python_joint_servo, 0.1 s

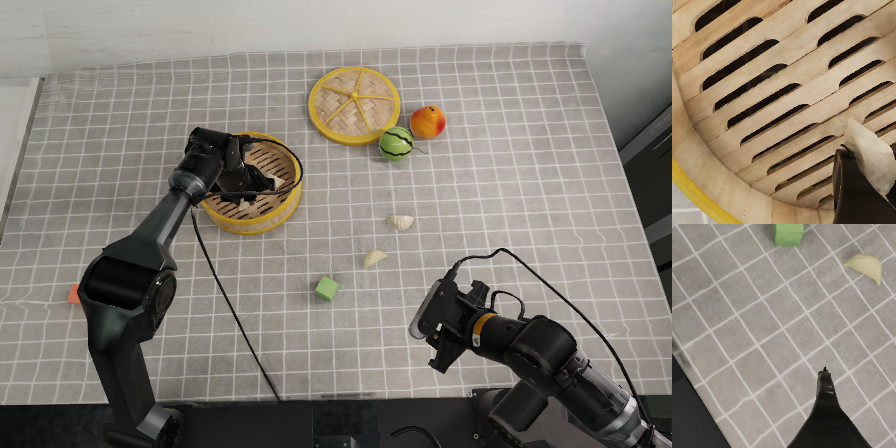R joints 40 46 -38 2 57 -18, 149 -169 167, 35 33 -87, 81 -57 11, 40. L joints -18 122 -101 0 68 -16, 429 160 61, 8 -2 -100, -5 -100 1, 18. Camera 28 -15 872, 38 -1 -92, -5 -100 -1
right.servo_j([0.699, 0.805, -0.666, 0.032, 0.988, -0.316])
right.gripper.move(0.040)
left.servo_j([-0.310, 2.122, -1.759, 0.005, 1.183, -0.276])
left.gripper.move(0.018)

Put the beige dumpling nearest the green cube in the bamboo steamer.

left.servo_j([-0.302, 2.160, -1.777, -0.004, 1.188, -0.265])
left.gripper.move(0.013)
